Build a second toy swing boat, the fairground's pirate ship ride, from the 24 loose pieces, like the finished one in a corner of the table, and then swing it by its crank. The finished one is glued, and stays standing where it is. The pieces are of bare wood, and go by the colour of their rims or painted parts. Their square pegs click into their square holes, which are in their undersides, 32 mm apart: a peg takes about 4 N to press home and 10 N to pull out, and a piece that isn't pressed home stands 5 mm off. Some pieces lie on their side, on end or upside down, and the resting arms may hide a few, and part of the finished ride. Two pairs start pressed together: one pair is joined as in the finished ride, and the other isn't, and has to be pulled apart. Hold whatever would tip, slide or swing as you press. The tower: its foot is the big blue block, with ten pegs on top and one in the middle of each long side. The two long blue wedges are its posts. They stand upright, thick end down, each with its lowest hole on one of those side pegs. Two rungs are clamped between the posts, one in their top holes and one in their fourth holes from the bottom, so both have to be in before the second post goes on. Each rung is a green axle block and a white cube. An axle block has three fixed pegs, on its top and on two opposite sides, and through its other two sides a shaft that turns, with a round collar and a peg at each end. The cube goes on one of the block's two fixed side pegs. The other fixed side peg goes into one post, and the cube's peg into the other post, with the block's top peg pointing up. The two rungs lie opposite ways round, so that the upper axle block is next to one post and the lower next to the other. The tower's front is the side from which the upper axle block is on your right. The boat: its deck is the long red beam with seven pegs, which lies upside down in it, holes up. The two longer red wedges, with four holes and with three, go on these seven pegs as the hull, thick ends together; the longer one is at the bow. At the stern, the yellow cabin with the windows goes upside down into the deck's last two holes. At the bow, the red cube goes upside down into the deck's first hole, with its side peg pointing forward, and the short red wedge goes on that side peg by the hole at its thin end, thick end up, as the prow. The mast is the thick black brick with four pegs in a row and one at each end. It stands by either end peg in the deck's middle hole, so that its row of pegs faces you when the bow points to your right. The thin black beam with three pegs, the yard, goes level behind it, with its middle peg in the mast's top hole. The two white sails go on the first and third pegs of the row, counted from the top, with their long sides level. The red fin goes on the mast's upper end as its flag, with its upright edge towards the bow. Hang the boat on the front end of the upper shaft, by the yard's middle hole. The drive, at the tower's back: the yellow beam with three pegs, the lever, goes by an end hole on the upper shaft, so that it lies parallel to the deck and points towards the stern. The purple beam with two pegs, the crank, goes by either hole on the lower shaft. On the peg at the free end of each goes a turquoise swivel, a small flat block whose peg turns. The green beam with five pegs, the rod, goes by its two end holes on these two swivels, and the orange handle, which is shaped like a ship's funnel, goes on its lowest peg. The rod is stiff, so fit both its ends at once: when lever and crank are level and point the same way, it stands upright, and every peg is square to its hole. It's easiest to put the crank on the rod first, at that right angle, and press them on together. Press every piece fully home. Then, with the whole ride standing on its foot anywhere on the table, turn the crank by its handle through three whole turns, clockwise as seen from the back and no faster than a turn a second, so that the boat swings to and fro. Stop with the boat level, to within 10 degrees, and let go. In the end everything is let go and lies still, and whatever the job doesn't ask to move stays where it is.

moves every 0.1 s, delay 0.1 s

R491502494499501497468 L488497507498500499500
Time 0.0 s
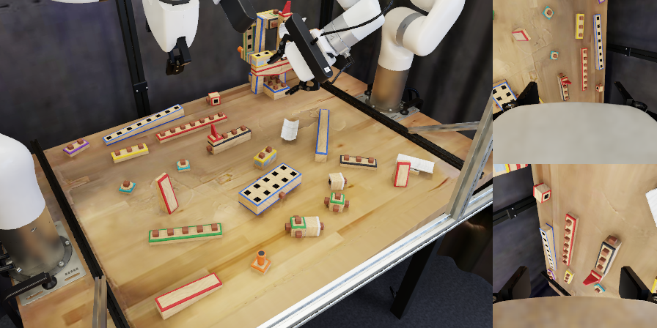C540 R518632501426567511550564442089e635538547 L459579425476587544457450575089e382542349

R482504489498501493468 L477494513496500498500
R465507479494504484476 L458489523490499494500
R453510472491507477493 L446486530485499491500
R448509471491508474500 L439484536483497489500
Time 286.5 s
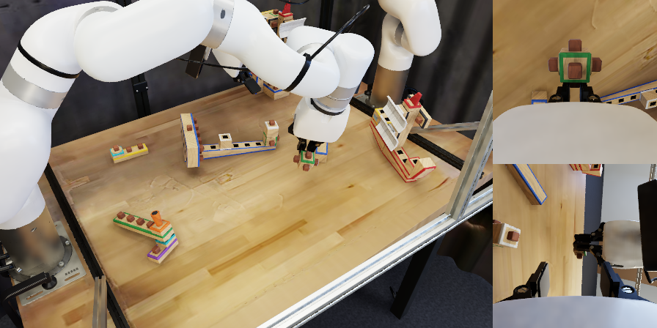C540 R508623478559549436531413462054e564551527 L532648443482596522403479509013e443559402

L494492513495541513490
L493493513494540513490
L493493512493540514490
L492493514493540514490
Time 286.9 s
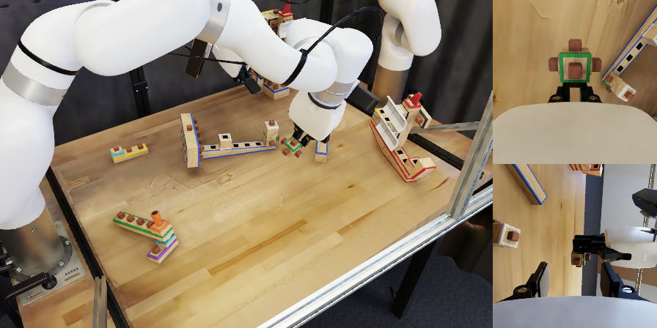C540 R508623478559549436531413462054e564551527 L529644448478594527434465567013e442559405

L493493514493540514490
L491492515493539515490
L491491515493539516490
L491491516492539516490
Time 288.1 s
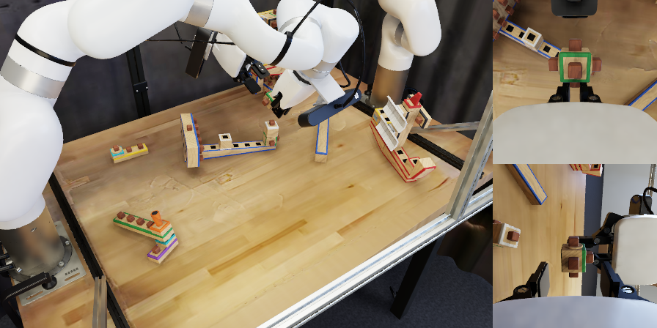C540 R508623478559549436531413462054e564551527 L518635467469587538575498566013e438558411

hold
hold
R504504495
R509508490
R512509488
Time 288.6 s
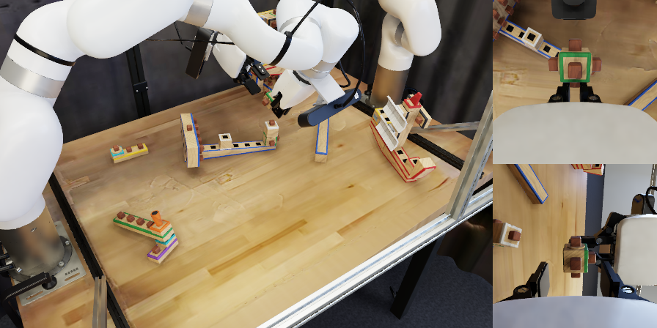C540 R508624478558549435531413462054e565551527 L518635467470587538575498566013e438558411

R511508489499500500500
R508506492
R507504494
R503501496500500500460
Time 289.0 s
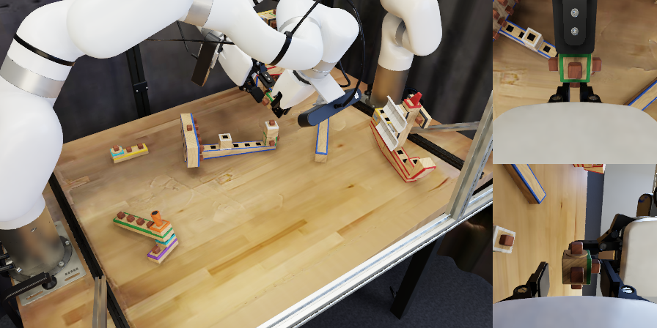C540 R512627474558549435531413462054e567550526 L518635467470587538575498566013e438558411

R501500498500500500460
R500500499500500500460
R501500500500500500469
R501500500500500500469
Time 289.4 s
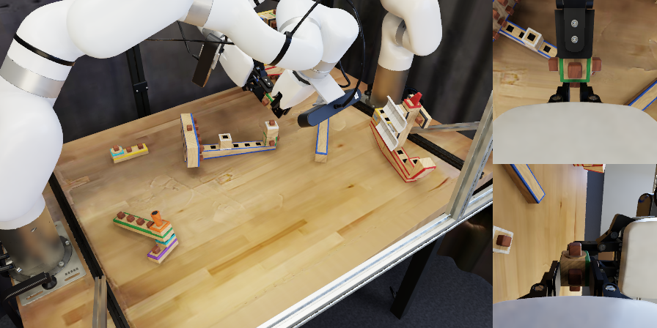C540 R512627473558549435531413463031e567549526 L518635467469587538575498566013e438558411

R501500500500500500469
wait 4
L500500500500500500518
L500500500500500500518
L500500500500500500516
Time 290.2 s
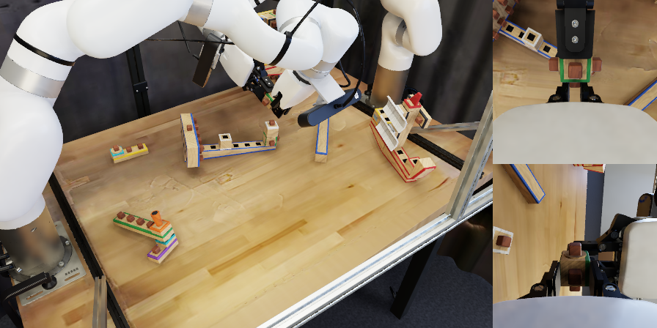C540 R512627473558549435531413463031e568549526 L518635467470587538575498566014e438558411

L500500500500500500505
hold
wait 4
L504490496
L507480491
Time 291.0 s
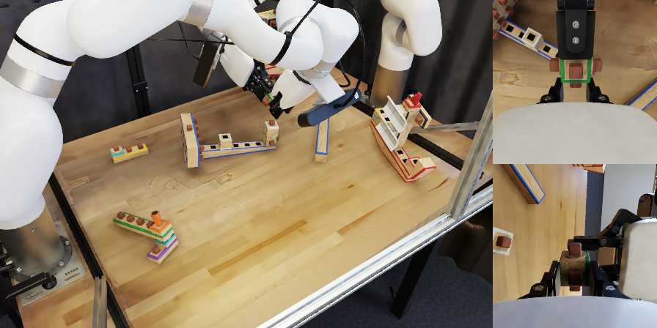C540 R513627473558549435531413462031e568549526 L518635466469587538575498566030e437558411

L503468484
L495461480499500498500
R491501506500497507490 L476455477496500496500
R483501513501494515490 L458455476494500495500
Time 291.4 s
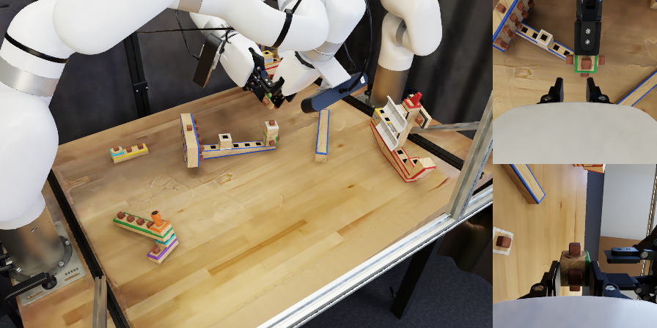C540 R512628474558550435533413463031e568549526 L516621459471589536575498566030e433553407

R476501517504489526490 L448455477494500495500
R474501518506485534490 L448459474493501495500
R476500510507481535490 L448459475492500494500
R480504504509478534490 L447458476492499493500
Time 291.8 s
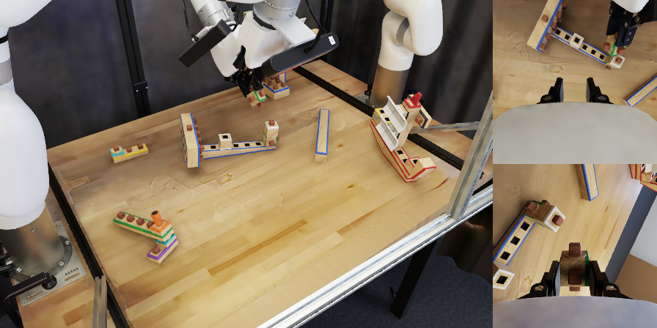C540 R502630481543575450572438468031e573546526 L497603448480595525576499565030e411538395

R482509495511475532490 L447457477492499493500
R484511490512474530490 L447457478492499493500
R485515484514474526490 L449457479492498493500
R486518481516475523490 L449457478493498493500
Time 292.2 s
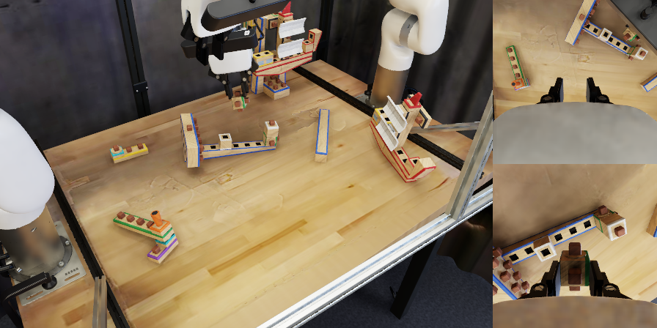C540 R493633481517595473597479490031e581541524 L479587439489598513576500565030e394533379

R487522478514479518490 L450457479494499493500
R488525480512483513490 L451457478494499494500
R492527490507491506490 L463466484496499495500
R499528496502498500490 L475475490498499496500
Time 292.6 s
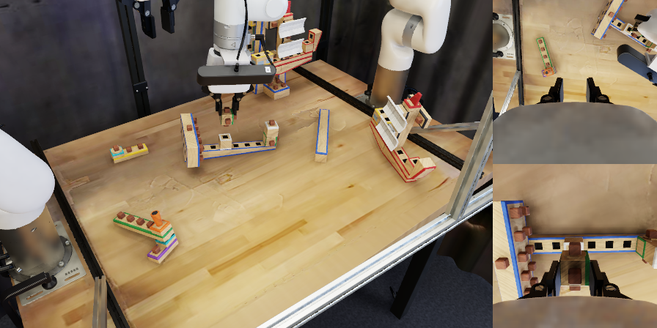C540 R485640474493600496598508520031e582542519 L457570428497600501575502566030e382535366

R500517502 L487488494
R501507502 L497496499
hold
hold
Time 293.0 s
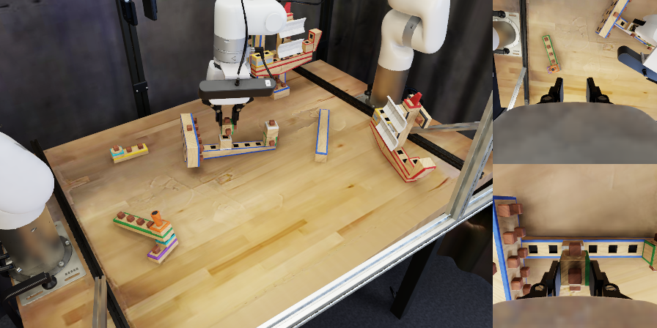C540 R485648472493600498597507522031e580544516 L451563426500600500575500566030e378536364

hold
R499501500
R498503500
R498504500
R499504501
R500503500
R500502500
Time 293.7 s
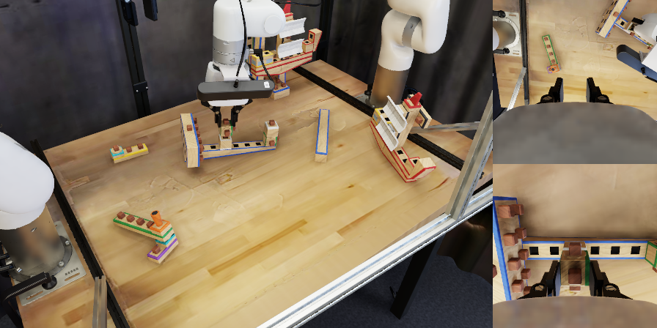C540 R484649472493600498597507522031e579545516 L451563426500600500575500566030e378536364

R501503501
R501503501
R501502501
hold
